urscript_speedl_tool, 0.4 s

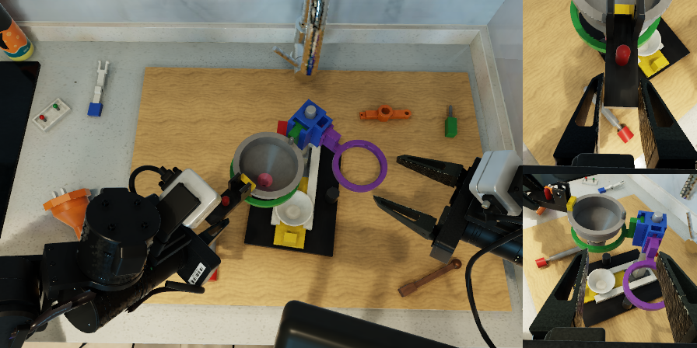R 151 434 153, -81 26 52, 53 -2 85, 50. L -61 497 132, 52 63 58, 72 4 -69, 23. Camera 706, 0 93 36, 100 0 0

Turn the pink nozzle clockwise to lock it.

speedl(in_tool([0.000, 0.000, 0.000, 0.00, 0.00, 0.00]), a=5) # right
rq_move(118) # right
speedl(in_tool([-0.013, 0.001, 0.011, 0.00, 0.00, 0.00]), a=5) # left
rq_move(233) # left
